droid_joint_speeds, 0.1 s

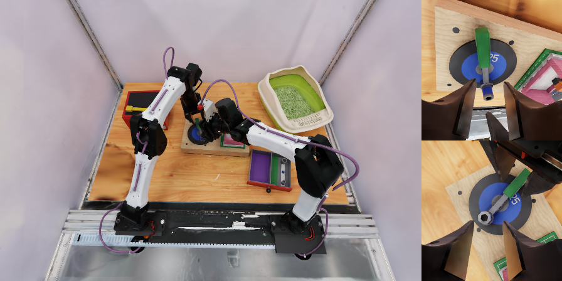R joints 41 103 73 -6 -15 -9, 349 54 139, 42 71 -57, 85 -52 -3, 38. L joints -22 138 141 -84 7 -38, 418 90 126, 9 -17 -98, 26 -95 18, 39. Camera -115 11 854, 50 2 -86, 2 -100 -2

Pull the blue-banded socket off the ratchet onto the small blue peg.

[0.00, 0.00, 0.01, 0.00, 0.03, 0.00, 0.56, 0.00, 0.00, -0.01, 0.01, 0.00, 0.00, 0.54]
